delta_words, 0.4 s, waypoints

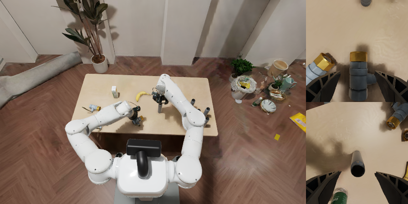R 84 1101 703, -1 100 4, -95 -2 32, 61. L -101 1216 619, 32 93 20, 53 0 -85, 59. Camera 1273, 2 84 54, 100 -2 0

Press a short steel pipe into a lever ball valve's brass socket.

R left 1 down 58 away 4 tipnear 2 cw 1 close 1 L right 12 down 37 away 6 tipaway 0 close 1
